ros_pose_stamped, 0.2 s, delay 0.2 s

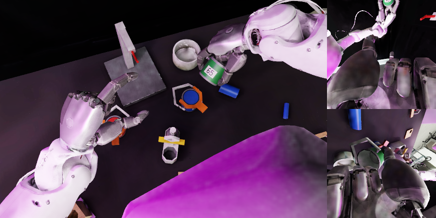R 465 -151 128, -27 17 -95, -92 -35 20, 59, tips -48 -65 196, -46 -139 201, -24 -81 96, -2 -80 89, 17 -88 80. L 401 78 282, 27 -92 -27, 73 1 68, 72, tips -50 59 189, -52 147 195, -24 86 93, -4 87 86, 15 92 76. Camera 187 88 795, 31 -10 -94, -31 -95 0
right_pose: {position: {x: 0.4646, y: -0.1508, z: 0.1275}, orientation: {x: 0.806, y: -0.570, z: -0.158, w: 0.009}}
right_gripper: {position: 0.0585}
right_thumb: {thumb_x: -0.0483, thumb_y: -0.0645, thumb_z: 0.1962}
right_index: {index_x: -0.0462, index_y: -0.1394, index_z: 0.2011}
right_middle: {middle_x: -0.0236, middle_y: -0.0807, middle_z: 0.0960}
right_ring: {ring_x: -0.0019, ring_y: -0.0804, ring_z: 0.0895}
right_little: {little_x: 0.0169, little_y: -0.0878, little_z: 0.0803}
left_pose: {position: {x: 0.4012, y: 0.0778, z: 0.2822}, orientation: {x: 0.686, y: 0.407, z: -0.151, w: 0.584}}
left_gripper: {position: 0.0717}
left_thumb: {thumb_x: -0.0502, thumb_y: 0.0587, thumb_z: 0.1886}
left_index: {index_x: -0.0518, index_y: 0.1467, index_z: 0.1945}
left_middle: {middle_x: -0.0242, middle_y: 0.0864, middle_z: 0.0930}
left_ring: {ring_x: -0.0044, ring_y: 0.0865, ring_z: 0.0861}
left_little: {little_x: 0.0146, little_y: 0.0919, little_z: 0.0759}

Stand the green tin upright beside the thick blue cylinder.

right_pose: {position: {x: 0.4936, y: -0.2274, z: 0.0760}, orientation: {x: 0.832, y: -0.518, z: 0.151, w: 0.125}}
right_gripper: {position: 0.0456}
right_thumb: {thumb_x: -0.0484, thumb_y: -0.0640, thumb_z: 0.1962}
left_pose: {position: {x: 0.4011, y: 0.0778, z: 0.2826}, orientation: {x: 0.686, y: 0.407, z: -0.151, w: 0.584}}
left_gripper: {position: 0.0744}
left_thumb: {thumb_x: -0.0499, thumb_y: 0.0595, thumb_z: 0.1886}
left_index: {index_x: -0.0517, index_y: 0.1466, index_z: 0.1945}
